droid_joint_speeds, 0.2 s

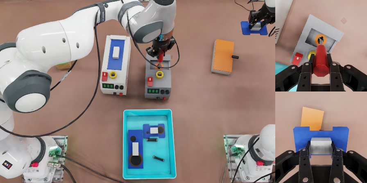R joints -14 -1 14 -120 0 119 4, 540 -520 281, 0 -1 -100, -4 -100 1, 41. L joints -36 34 -23 -79 10 115 -84, 422 -74 235, -1 -8 -100, 42 -90 7, 27. Camera -38 27 1054, 32 1 -95, -1 -100 -1

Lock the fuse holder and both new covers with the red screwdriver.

[0.00, 0.00, 0.00, 0.00, 0.00, 0.00, 0.00, 0.99, 0.04, 0.01, -0.07, 0.00, 0.07, 0.00, 0.64, 1.00]
